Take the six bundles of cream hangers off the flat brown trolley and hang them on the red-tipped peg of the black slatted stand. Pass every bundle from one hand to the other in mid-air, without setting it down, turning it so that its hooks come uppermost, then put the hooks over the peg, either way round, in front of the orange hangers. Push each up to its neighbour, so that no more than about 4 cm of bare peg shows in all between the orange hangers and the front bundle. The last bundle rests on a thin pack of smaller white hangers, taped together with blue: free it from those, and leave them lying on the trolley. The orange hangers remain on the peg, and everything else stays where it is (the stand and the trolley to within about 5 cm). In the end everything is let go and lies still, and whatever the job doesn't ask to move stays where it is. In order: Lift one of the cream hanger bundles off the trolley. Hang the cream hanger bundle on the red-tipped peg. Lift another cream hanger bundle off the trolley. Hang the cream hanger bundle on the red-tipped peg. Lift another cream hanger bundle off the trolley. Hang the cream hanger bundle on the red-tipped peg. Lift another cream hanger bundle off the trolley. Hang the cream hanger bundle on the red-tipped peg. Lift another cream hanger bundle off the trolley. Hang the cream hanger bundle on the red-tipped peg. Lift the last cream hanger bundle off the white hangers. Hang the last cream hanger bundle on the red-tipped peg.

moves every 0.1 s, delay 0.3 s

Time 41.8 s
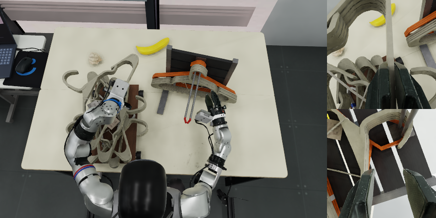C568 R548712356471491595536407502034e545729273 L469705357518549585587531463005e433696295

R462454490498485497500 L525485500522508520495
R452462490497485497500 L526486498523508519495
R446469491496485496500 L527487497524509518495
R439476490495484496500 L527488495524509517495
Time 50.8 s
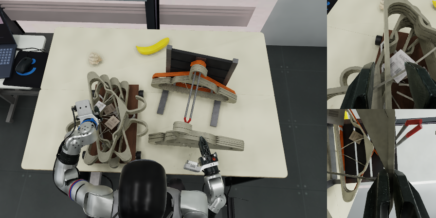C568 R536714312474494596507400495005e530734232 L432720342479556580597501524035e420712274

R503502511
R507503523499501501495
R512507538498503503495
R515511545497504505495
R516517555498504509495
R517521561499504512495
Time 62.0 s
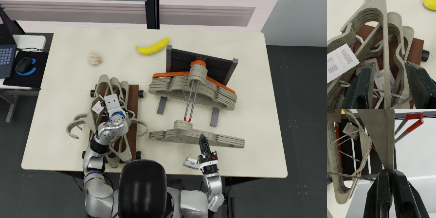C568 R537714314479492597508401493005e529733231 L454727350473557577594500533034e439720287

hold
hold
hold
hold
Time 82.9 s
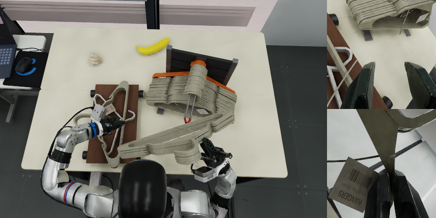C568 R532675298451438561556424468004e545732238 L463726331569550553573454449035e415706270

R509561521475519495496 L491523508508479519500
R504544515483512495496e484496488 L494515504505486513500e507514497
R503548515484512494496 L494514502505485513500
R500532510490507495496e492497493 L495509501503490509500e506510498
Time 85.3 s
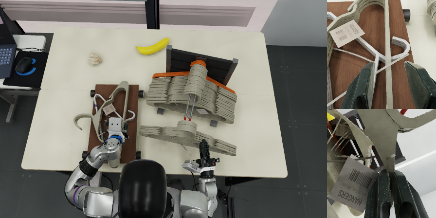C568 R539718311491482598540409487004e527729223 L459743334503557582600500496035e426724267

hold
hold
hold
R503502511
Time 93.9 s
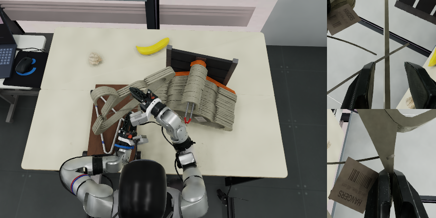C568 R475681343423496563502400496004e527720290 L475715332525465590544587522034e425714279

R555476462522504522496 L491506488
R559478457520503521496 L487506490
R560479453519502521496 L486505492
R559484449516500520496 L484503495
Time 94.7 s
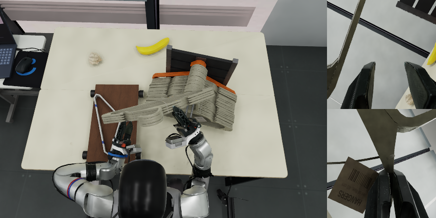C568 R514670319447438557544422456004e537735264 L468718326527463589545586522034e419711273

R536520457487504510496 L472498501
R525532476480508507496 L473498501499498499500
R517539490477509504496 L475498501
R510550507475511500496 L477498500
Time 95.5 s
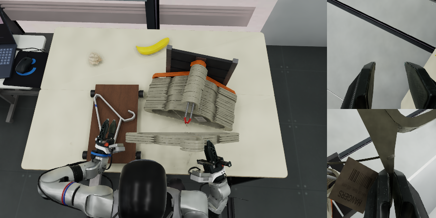C568 R538690303474453584552420471004e533732229 L451716327525463589545587523034e413701267

R498505500e508493490 L498501500e500499499
R499530509490505498496 L491500500
R500530509489505499496e493496493 L491500500e498495497
R499523506491503499496e499495492 L493500500e499496497
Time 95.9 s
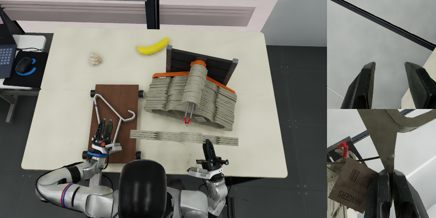C568 R537694305475458587550418474004e531731226 L450716327525463589545586523034e412700265

R498532509489504497496 L490500500
R499529508490505498496e495497495 L490500500e499495497
R499523506492504499496e500496494 L492501500e499496497
R498528506492504498496 L491500500499498500500
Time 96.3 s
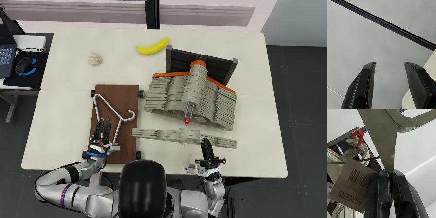C568 R538702307479466592548415479004e530730225 L449715327526463589545586523034e412699265

R498524505493504498496e497498496 L491500500e499495497
R499519503494503499496e500497495 L492500500e499496498
R498528505492504498496 L490500500
R498524504493504498496 L490500500
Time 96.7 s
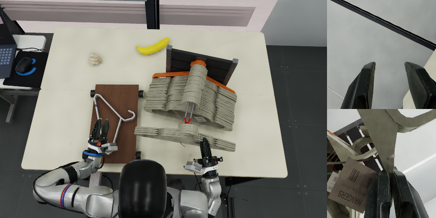C568 R539712311486476596547413485004e529730225 L446715327526463589544587523034e412698264

R499520502494503499496 L492501500
R496505499 L495502500
R497503498 L496502500
R498502498 L496502500
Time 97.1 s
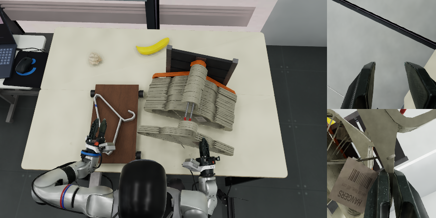C568 R539718312490482598545411488004e527730225 L445714327526463589544587523034e411696264

R498502498 L496502500
R498501498 L497501500
R498500499 L498501500
hold
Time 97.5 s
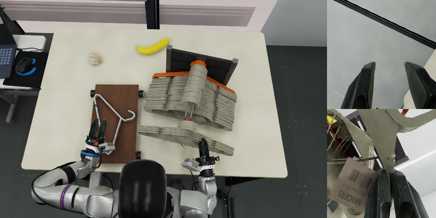C568 R539719312490482598545411488004e527730224 L444715327525463590544587523034e411696264

hold
hold
hold
hold
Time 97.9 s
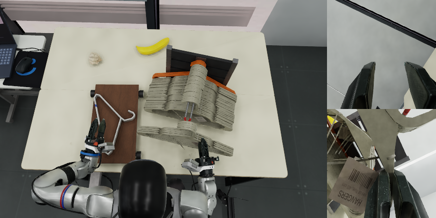C568 R538719312490482598545411489004e528730225 L444715327524464590544587523034e411696264

R503502512
R507504524
R510515538498501499496
R511525543496502500496
R510530542496503500496
R508529537497502500496
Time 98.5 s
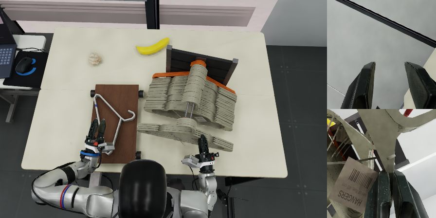C568 R539720321488481597544411488004e531733232 L444715327524464590544587523034e411696264

R506521528
R506513522
R504505512
R503502507
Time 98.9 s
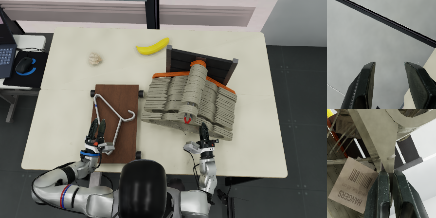C568 R542727332489484598543410490004e534737241 L444715327524464590544587523034e411696264

R502501503
R501500502
R501500502
R501499502
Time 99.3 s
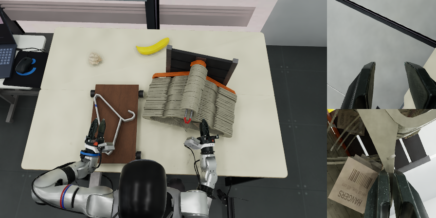C568 R542729335489484598544411490004e535737245 L444715327524464590544587523034e411696264

R501500502
hold
R500500501500500500530
R500500500500500500530
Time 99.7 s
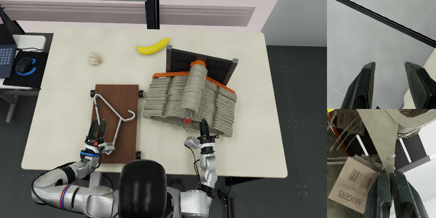C568 R542729335490484598544411490004e535737245 L444715327524464590544587523034e411696264

R500501500499500500522
R501502499499500500505
R501501499
R500501499
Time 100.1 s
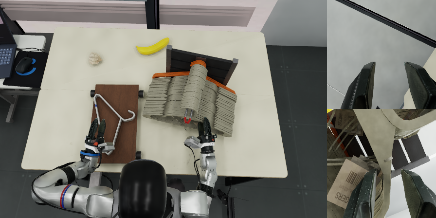C568 R542728335490483598544411489033e535737246 L444715327524464590544587523034e411696264

R500501500
R498501485
R496502470
R494499460
R493495460
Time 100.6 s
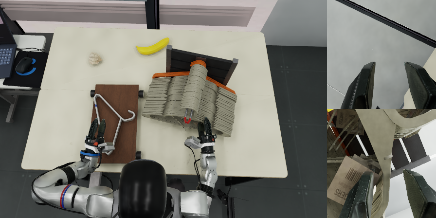C568 R543729334490485598543410491033e534736243 L444715327524464590544587523034e411696264

R495494475503499501500
R497494489
R499495499
R500498499
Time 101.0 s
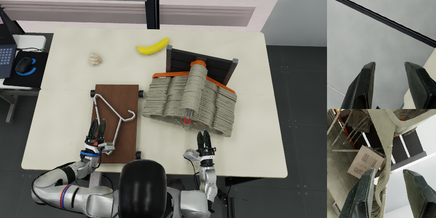C568 R541730321490486598543410492033e532734233 L444715327524464590544587523034e411696264

hold
hold
hold
hold
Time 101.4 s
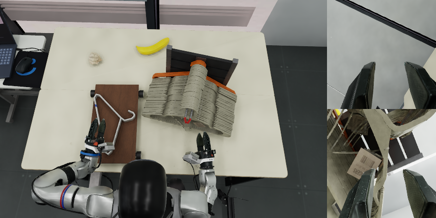C568 R541729321489484598543410490033e532734232 L444715327524464590544587523035e411696264

hold
hold
hold
hold
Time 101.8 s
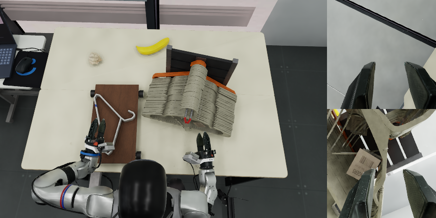C568 R541729320490484598543411490033e531734232 L444715327524464590544587523035e411696264

hold
hold
hold
hold
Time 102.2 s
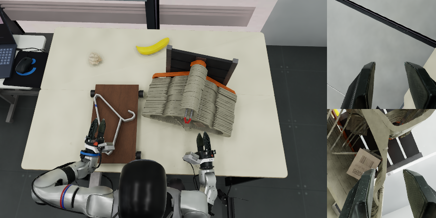C568 R541729320490484598544411490033e531734232 L444715327524464590544587523035e411696264

hold
hold
hold
hold
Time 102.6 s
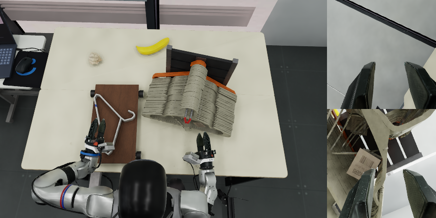C568 R541729320490484598544411490033e531734232 L444715327524464590544587523035e411696264

done
